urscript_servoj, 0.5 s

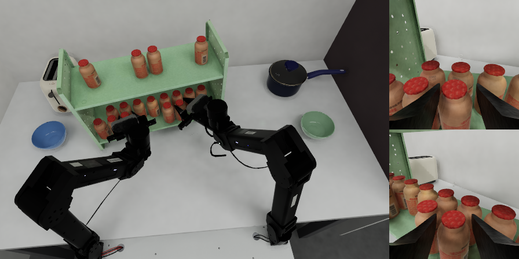R joints 27 103 56 41 -16 -3, 448 -17 154, 71 69 -13, 69 -72 -1, 44. L joints -36 95 43 42 -57 -10, 411 181 153, 93 36 -13, 36 -93 -1, 44. Camera -118 -33 843, 54 -3 -84, -9 -100 -2
servoj([0.4793, 1.7999, 0.9860, 0.7119, -0.2735, -0.0609]) # right
rq_move(126) # right
servoj([-0.6257, 1.6662, 0.7432, 0.7278, -0.9874, -0.1674]) # left
rq_move(128) # left

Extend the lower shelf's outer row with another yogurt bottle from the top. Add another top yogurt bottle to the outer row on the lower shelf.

servoj([0.4989, 1.3619, 0.8185, 0.4471, -0.0934, -0.0371]) # right
rq_move(129) # right
servoj([-0.8519, 1.3876, 0.8001, 0.3411, -1.1460, -0.2255]) # left
rq_move(130) # left
